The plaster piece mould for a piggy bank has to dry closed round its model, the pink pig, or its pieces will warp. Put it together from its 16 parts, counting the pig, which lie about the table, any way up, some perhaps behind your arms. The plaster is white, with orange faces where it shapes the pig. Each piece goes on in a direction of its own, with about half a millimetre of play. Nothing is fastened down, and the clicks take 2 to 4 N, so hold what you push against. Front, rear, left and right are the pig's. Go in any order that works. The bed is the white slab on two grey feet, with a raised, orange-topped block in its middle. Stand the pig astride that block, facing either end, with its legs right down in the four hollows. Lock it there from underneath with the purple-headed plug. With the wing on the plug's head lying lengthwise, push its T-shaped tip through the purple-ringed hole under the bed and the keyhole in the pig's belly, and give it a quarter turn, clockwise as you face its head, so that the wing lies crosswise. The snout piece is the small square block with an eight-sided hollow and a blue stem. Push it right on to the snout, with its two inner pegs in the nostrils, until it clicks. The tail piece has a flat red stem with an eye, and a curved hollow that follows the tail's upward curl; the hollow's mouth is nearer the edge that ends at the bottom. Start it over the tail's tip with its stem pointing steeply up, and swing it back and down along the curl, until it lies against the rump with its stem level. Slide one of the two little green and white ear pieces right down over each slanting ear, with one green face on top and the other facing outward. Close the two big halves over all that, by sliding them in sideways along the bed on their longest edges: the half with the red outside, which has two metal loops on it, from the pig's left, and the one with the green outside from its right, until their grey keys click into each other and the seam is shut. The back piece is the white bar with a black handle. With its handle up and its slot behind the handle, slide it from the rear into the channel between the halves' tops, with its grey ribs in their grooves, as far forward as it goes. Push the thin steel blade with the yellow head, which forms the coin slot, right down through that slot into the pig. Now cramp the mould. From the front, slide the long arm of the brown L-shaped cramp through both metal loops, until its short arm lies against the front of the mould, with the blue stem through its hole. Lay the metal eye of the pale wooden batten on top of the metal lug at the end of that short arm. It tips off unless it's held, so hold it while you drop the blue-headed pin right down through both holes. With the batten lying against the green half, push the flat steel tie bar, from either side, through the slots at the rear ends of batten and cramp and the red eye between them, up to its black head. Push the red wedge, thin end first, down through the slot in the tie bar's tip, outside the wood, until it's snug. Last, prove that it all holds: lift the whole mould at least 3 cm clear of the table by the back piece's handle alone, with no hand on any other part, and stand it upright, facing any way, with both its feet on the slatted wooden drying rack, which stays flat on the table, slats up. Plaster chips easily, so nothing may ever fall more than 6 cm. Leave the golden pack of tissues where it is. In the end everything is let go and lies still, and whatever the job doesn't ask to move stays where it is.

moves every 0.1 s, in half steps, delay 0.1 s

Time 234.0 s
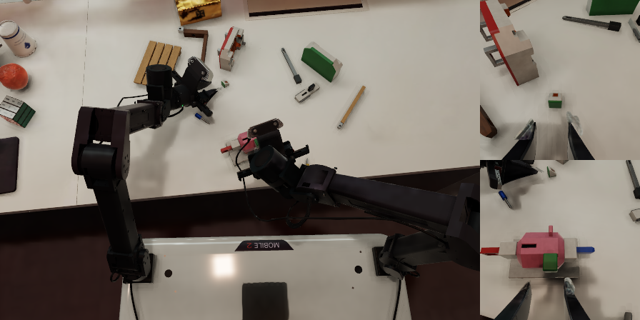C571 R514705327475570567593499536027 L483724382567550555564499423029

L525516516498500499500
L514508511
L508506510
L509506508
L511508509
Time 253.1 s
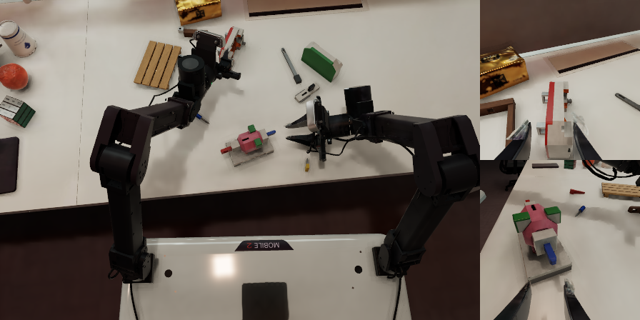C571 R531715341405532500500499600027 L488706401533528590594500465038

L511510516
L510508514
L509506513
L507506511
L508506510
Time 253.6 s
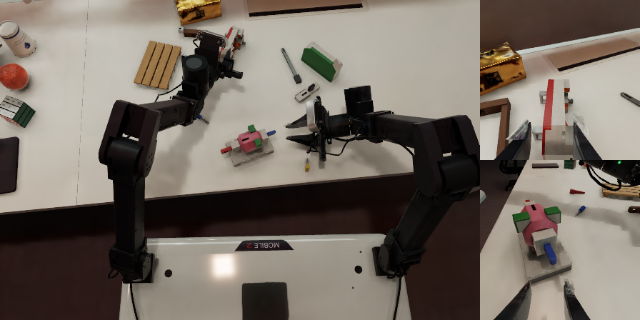C571 R531715341405532500500499600027 L489710404533528590594500465038

L510506511
L508504510
L506498506
L503494502
L504494500
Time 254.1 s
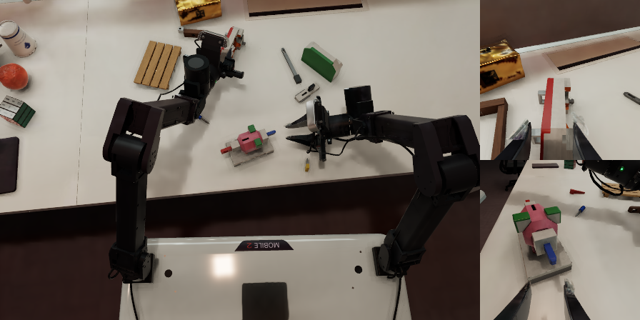C571 R531715341405532500500499600027 L489711405533528590594500465038

L504494500
L504496500
hold
hold
hold
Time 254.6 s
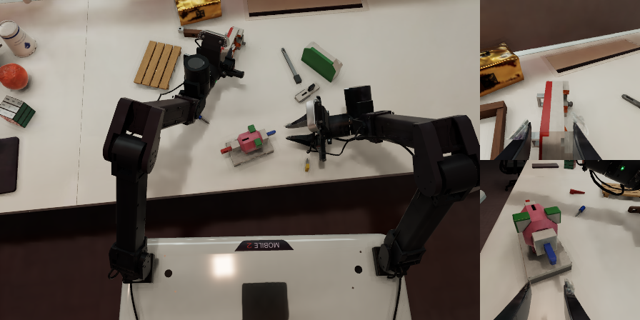C571 R531715341405532500500499600027 L490711405534526590593500464038

hold
L505506515
L507510526498498499500
L507512526
L503510514
L503508511
L503506514
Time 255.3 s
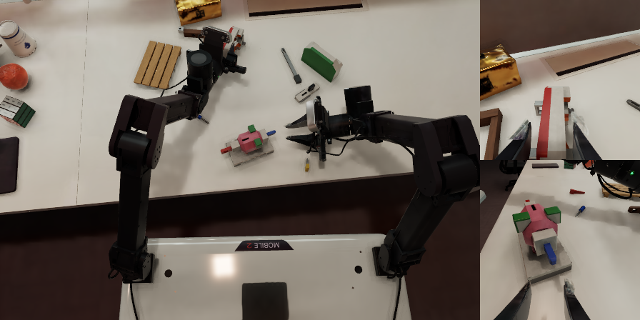C571 R531715341405532500500499600027 L492712410534526590593500464038

L504506517
L503506514
L503508514
L503508514
L502506508
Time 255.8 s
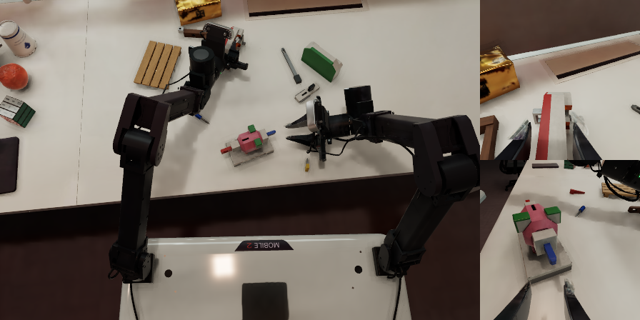C571 R531715341405532500500499600027 L493713414534526590593500464038

L501504503
hold
hold
hold
hold
hold
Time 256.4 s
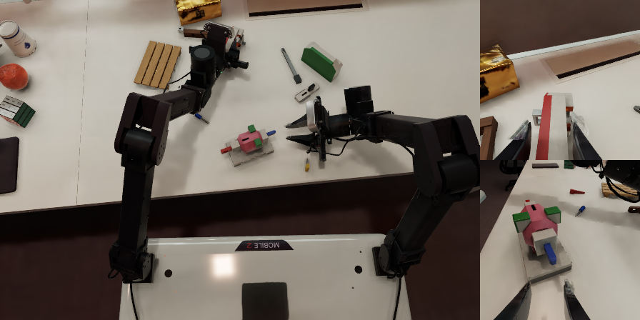C571 R531715341405532500500499600027 L493713414534527590594499465038

L500500500500500500461
L499500502500500500461
L499500502500500500475
L500500500500500500477
L498500499500500500477
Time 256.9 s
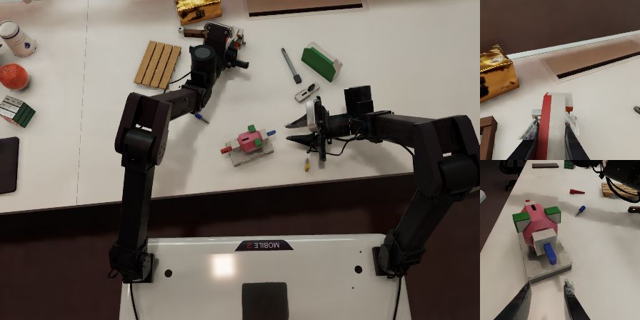C571 R531715341405532500500499600027 L493713414534527590594499465024

L500500500500500500477
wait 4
L504484498499504502490
L510468495499508502490
L518452467498522503490
L526436443502534504490
L529442431506540501490
L527454430509540501490
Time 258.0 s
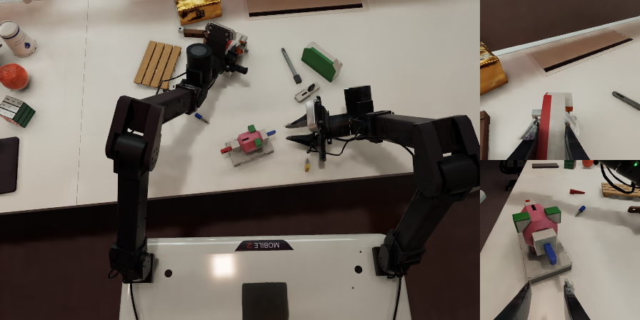C571 R531715341405532500500499600027 L496709405547533582587500450024

L519470446507530500490
L518472445508530498490
L516468437511530497490
L517464440511530497490
L517464440512530496490
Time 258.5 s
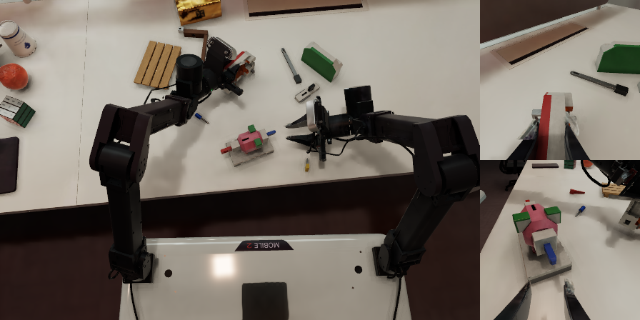C571 R531715341405532500500499600027 L498709389564535568573499432024

L517466431512532496490
L516470430510532495490
L514468429510532495490
L511468426511532493490
L510470424511532493490
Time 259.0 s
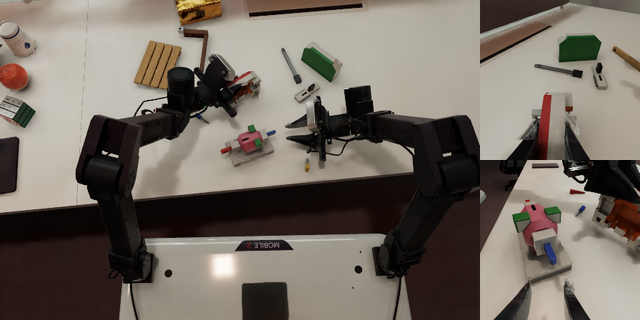C571 R531715341405532500500499600027 L501708372578533553557497418024

L508474423511528493490
L506474430511524493490
L505476439510522492490
L505476458510518495490
L507482467509514496490
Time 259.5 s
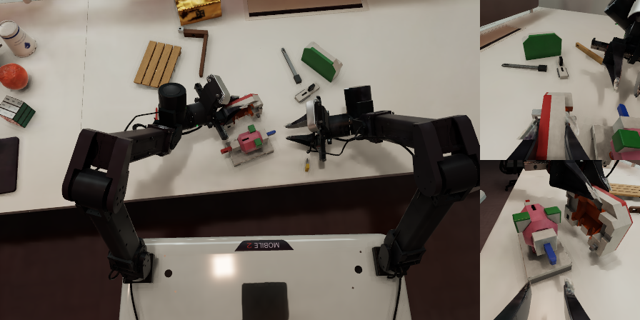C571 R531715341405532500500499600027 L501707357586530541543497410024

L509488470508510495490
L509492470506510494490
L510488476506508494490
L511484479508508495490
L510486480508508495490
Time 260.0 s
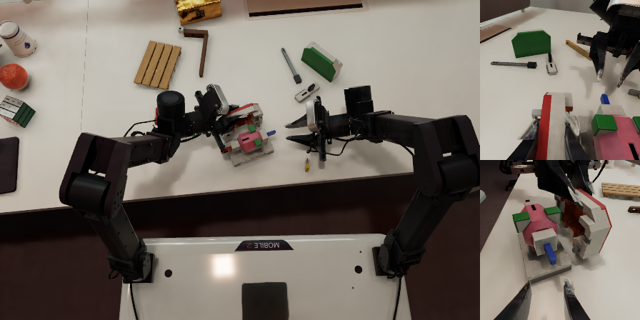C571 R531715341405532500500499600027 L501708352588529538541497409024

L509488482508508495490
L509486482506508494490
L508484484506508494490
L507484488508506495490
L507482493508506495490
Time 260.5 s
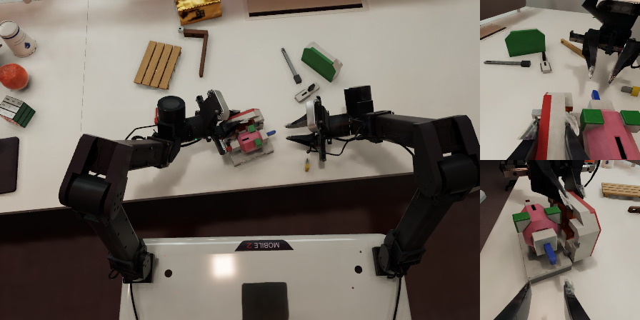C571 R531715341405532500500499600027 L501709349588529537539497408024

L508482495507506497490
L508482495507506497490
L508482495505506496490
L508482495505506496490
L505486496505504496490
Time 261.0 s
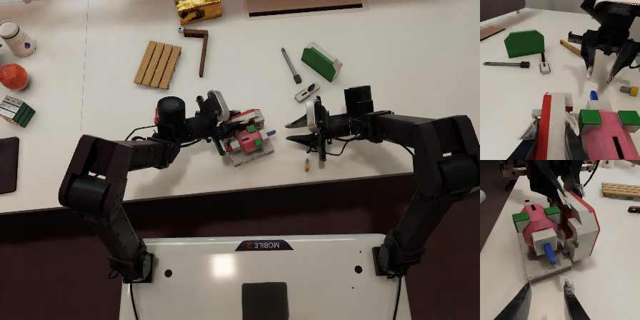C571 R531715341405532500500499600027 L502708349589527536538498407024

L503490499
L502494501
hold
hold
hold
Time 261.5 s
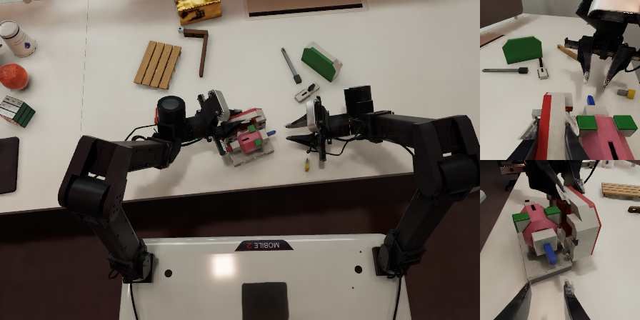C571 R531715341405532500500499600027 L502707349590526536537499407024

hold
L497500501
hold
L501506494499498502490
L503510488
L504510486
L505506489
L506502487
L505502489
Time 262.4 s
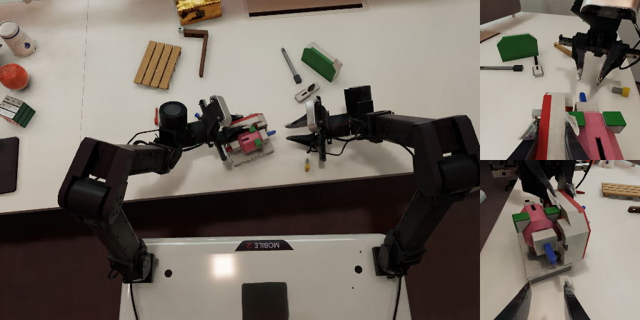C571 R531715341405532500500499600027 L504708345590526535537499407024

L505502489
L500502496
L503502492
L505502489
L506502487
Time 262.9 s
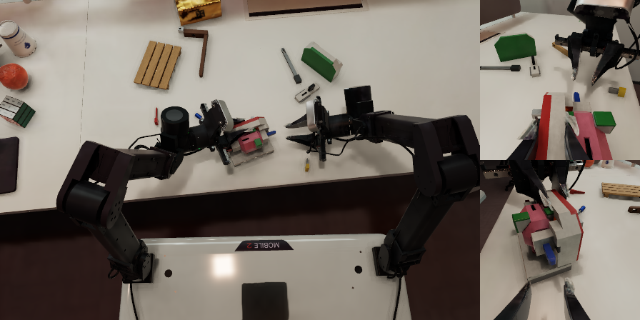C571 R531715341405532500500499600027 L505708342590527536537499407024

L501502494
hold
hold
hold
hold
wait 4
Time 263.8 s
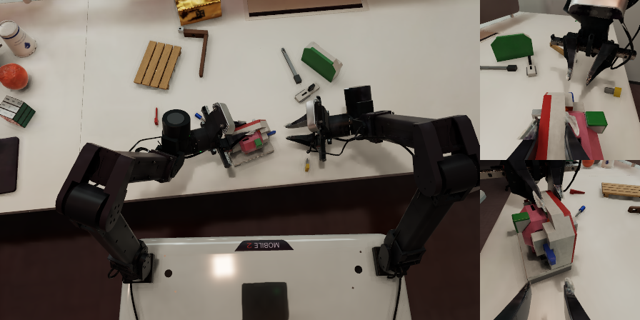C571 R531715341405532500500499600027 L505708341589527536538499407024

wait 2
L499502502498500499514
L499502502498500499512
L500502500498500499510
L502506497
L499506497
L498508499
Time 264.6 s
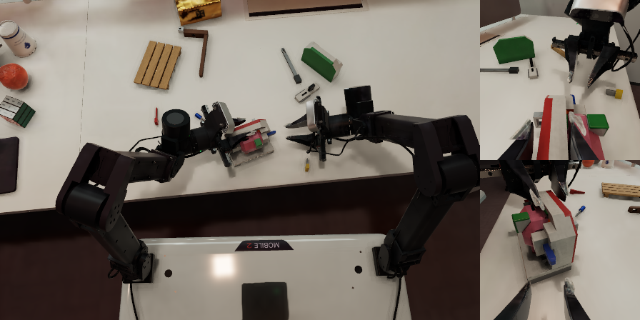C571 R531715341405532500500499600027 L505707342589526537538500408034

L491504492497502501500
L481498486
L476494485
L479492489
L482494491
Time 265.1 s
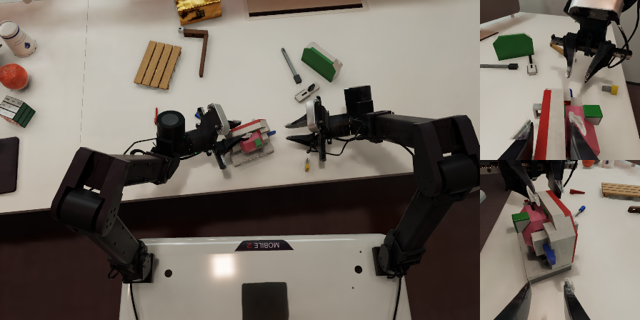C571 R531715341405532500500499600027 L501707340590526536538498407034

L485496490
L485496490
L486496492
L485496493
L490498494
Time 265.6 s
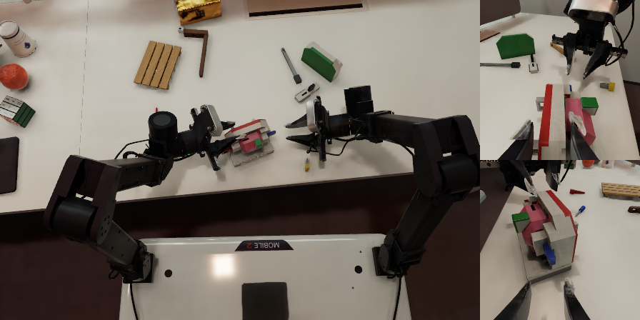C571 R531715341405532500500499600027 L498706339590526536538498407034

L496498495
L500500496
hold
hold
R510502525497510493512
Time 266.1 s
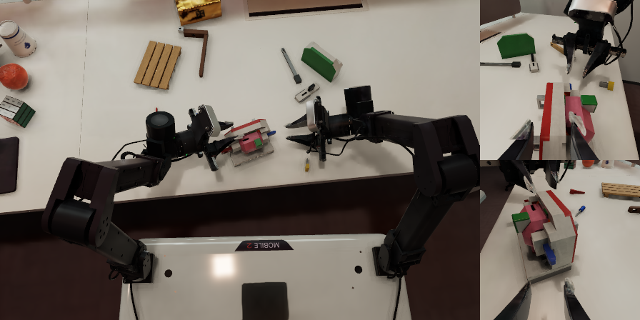C571 R531715341405532500500499600027 L497706338590526536538498407034

R520504548493520489512
R529502567492526486507
R535502572494528487500
R533500568496528488500
R535498564495528490500
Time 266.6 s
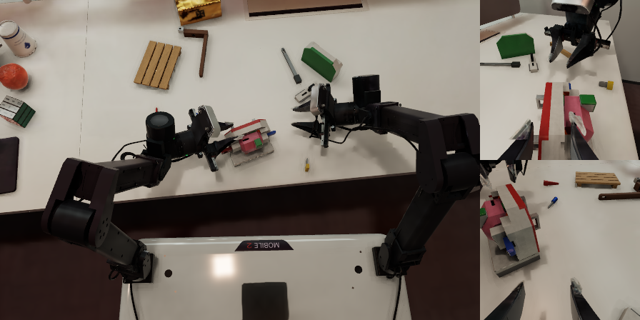C571 R537714355409540515517501599038 L497706338590526536537498407034

R538494568496528491500
R539492567496526491500
R541492566496528491500
R544490565495530492500
R543492560495528492500
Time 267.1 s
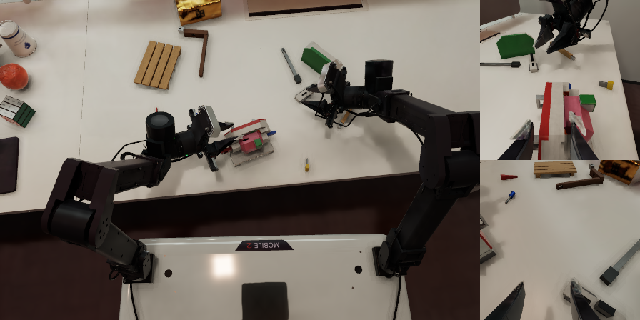C571 R546712370417546532537501593038 L497706338590526536537498407034

R547488560497528493500
R550486560497530493500
R548486556496528495500
R548484556498528496500
R544484551499526497500
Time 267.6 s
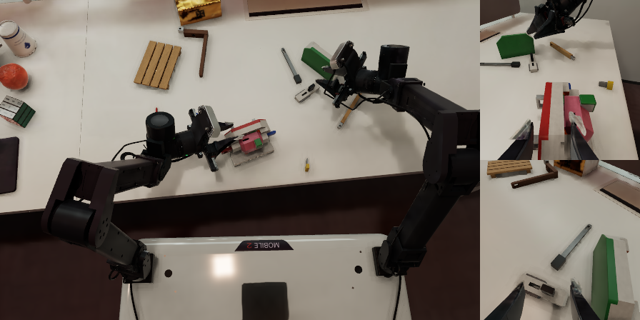C571 R556708383427549548555500583038 L497706338590526536537498407034

R542486545499524497500
R533488537501518498500
R518496535501514498500
R508502533501512498500
R501502532501510498500
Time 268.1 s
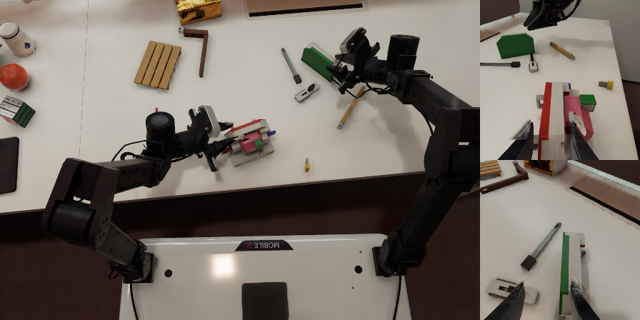C571 R562707391434550556565501576038 L497706338590526536537498407034

R502500527503508499500
R503498525504506498500
R502498523504506498500
R501498522503506499500
R501500522503508499500
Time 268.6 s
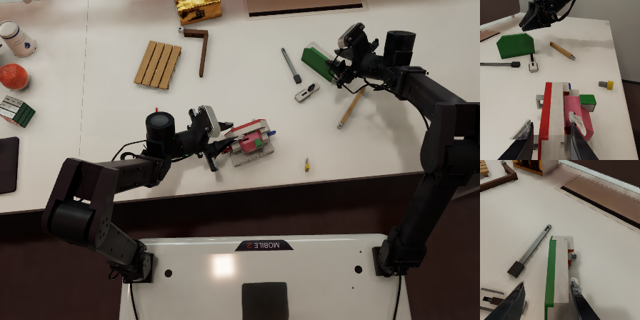C571 R562708395436550558567500574038 L497706338590526536537498407034

R503498518503506499500
R503496514
R501494510
R502496508
R503496507
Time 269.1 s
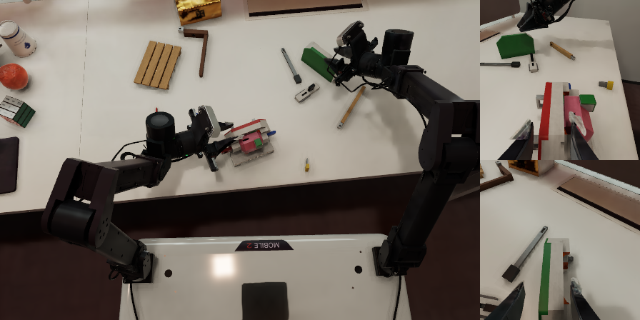C571 R562708397437550559569500573038 L497706338590526536537498407034

R503494507
R501496506
R501496503
hold
hold
hold
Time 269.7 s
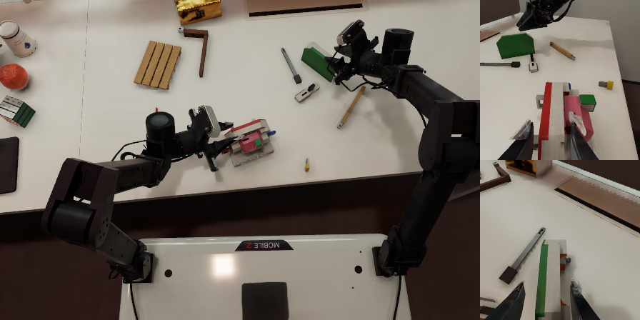C571 R562708397438550560569499572038 L497706338590526536537498407034

R489506510
R482512517
R478518520
R488514511
R492510509
R492508509
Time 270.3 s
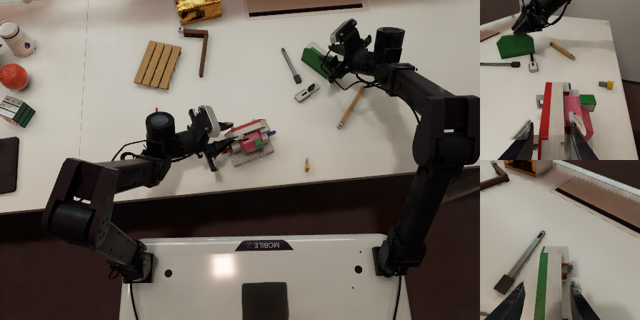C571 R559710401438550560569499572038 L497706338590526536537498407034

R489510510
R489510510
R491508511
R491510511
R493508507
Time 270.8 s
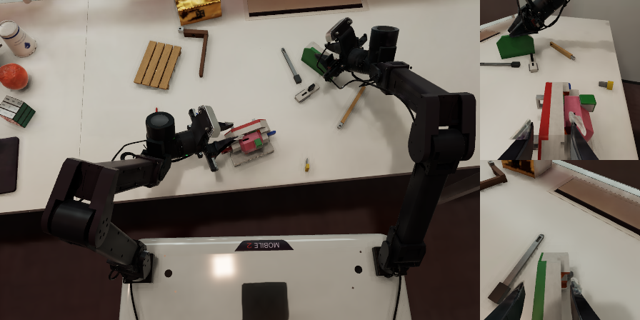C571 R556712403438550560569499572038 L497706338590526536537498407034

R498506503
hold
hold
hold
R500502500498500499461
R500502500498500499461
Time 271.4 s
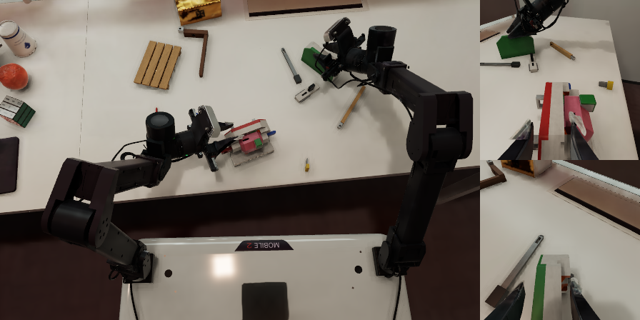C571 R556712403438550560569499572024 L497706338590526536537498407034

R501502498498500499476
R501502498498500499477
R501502498498500499477
hold
hold
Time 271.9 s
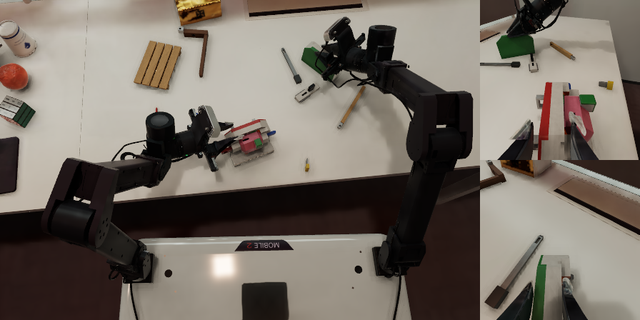C571 R556712404438550560569499572024 L497706338590526535537498407034

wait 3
R500492493496500500490 L510496504492490505500
R500480486491498499490 L519492507485482509500
R492454483491494499490 L526486507483476513500
R482428484498490499490 L524486503483474513500
R471406489507486500490 L525486501484474511500
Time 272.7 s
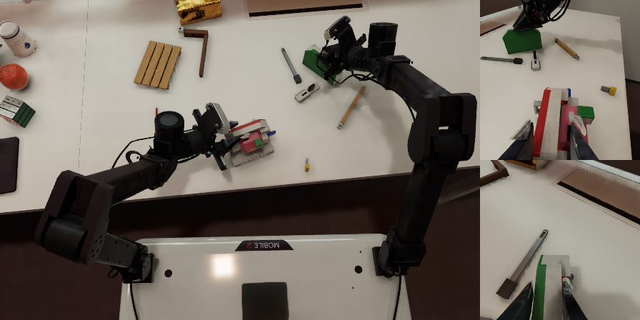C571 R556710400439557555569504573024 L502703338584535542547494412034

R476422497512488503490 L512494503489482507500
R464436482511484502490 L510500499489480507500
R453444466506478501490 L514504492487476509500
R442434461509474501490 L518500490489474510500
R438434456512470503490 L511502490491470511500
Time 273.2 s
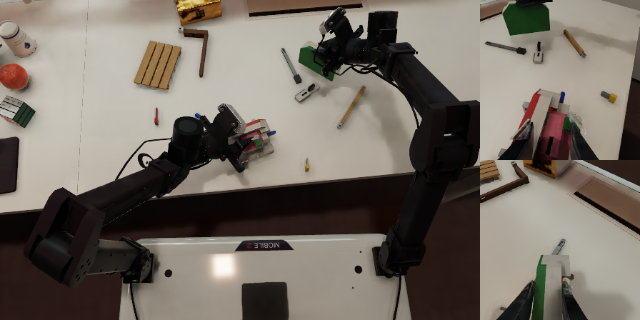C571 R548699395434558548560502580024 L507702335574545550560490420034

R439446450510470504490 L506504487492468509500
R441456444506470501490 L505506484492468509500
R439460439505468503490 L500506481495468508500
R440460437507468504490 L495506478497466508500
R443462436506468506490 L494502480500466507500
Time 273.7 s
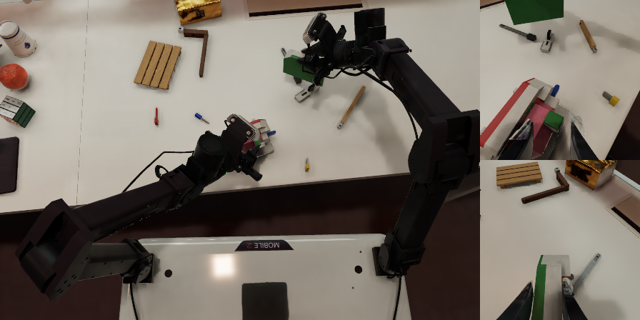C571 R536693383427559534543501590024 L509703329559552562576492435034

R445466433506468506490 L490500478504466505500
R446468431506468506490 L486498477507466504500
R449468430505468508490 L486494477508466503500
R450466429506468509490 L485496479510466499500
R454466426504468509490 L484498476514468497500
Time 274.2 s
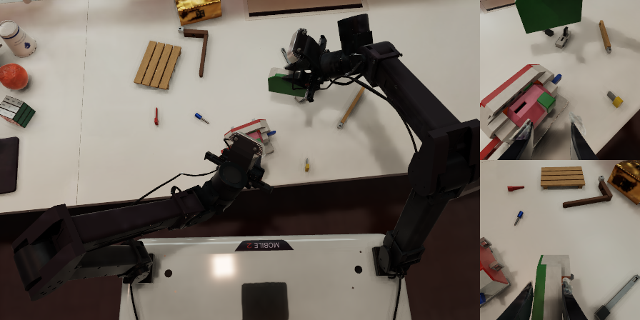C571 R525690366422560517521501598024 L509703321541550577589498454034

R454466426504468509490 L483498478515468495500
R458468424503468511490 L486514477516470493500
R460468421503468511490 L485532474519472493500
R462468422503468511490 L484538473518476494500
R465468424504468512490 L476540478516478493500
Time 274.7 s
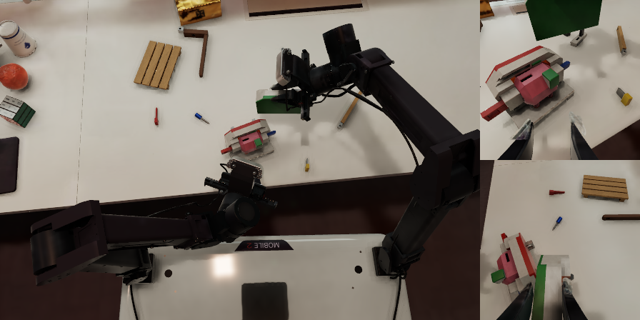C571 R518688351420560501502501600024 L507710314529541586595501468034

R468470423503470514490 L469548481514480492500
R469470424500470514490 L464556482515482495500
R476472445500476514490 L474534489511486493500
R476474440502476515490 L487508499507490493500
R473476429504472517490 L493494503506494494500
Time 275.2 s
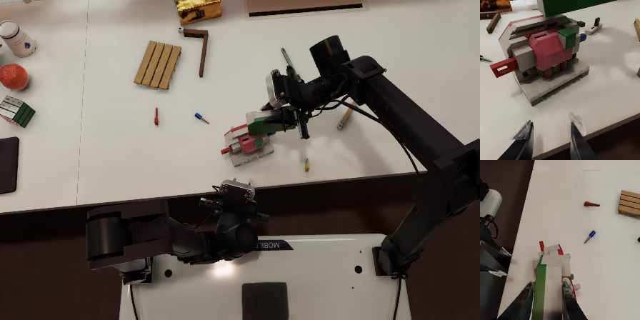C571 R514686338419558487485501599024 L502720309523534591597500476034

R471474423504470517490 L493496503504496498500
R471490425503470518490 L492496502504494500500
R475510430501472517490 L493498503503494502500
R478514444502478515490 L493498503503496502500
R486524465500486514490 L494500501
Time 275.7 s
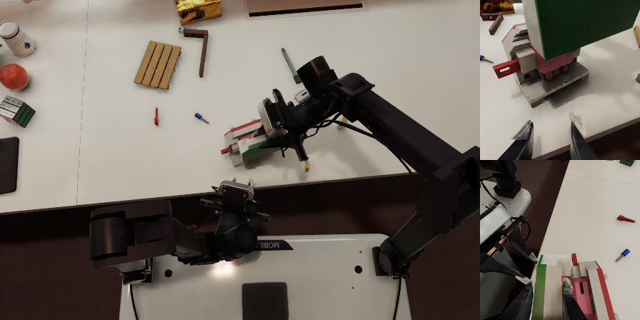C571 R509691322422555472466500594024 L502720310522533592597499477034

R492532483499492513490 L494498501
R494536487497494512490
R493530489495496511490
R491510492497496512490
R487502501497496512490
